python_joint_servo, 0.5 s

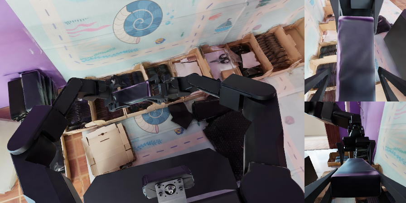R joints -57 30 91 -62 -45 39 -38, 472 -31 331, 12 99 0, 99 -12 0, 70. L joints 61 -26 -77 56 37 -63 -1, 484 51 303, -9 -81 -58, -99 11 0, 96. Camera 96 30 1182, 35 -9 -93, -24 -97 0
right.servo_j([-1.002, 0.524, 1.593, -1.086, -0.783, 0.688, -0.663])
right.gripper.move(0.070)
left.servo_j([1.063, -0.455, -1.344, 0.969, 0.643, -1.093, -0.011])
left.gripper.move(0.096)

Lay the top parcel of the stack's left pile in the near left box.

right.servo_j([-1.002, 0.524, 1.593, -1.086, -0.783, 0.686, -0.663])
right.gripper.move(0.029)
left.gripper.move(0.030)
